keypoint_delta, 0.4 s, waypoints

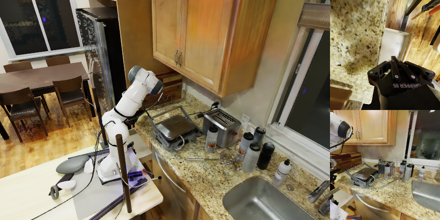R -279 1062 1377, 7 100 0, -74 5 -67, 0. Camera 1085, 0 54 84, 100 0 0

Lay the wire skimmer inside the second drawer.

R579400506538495475519494451
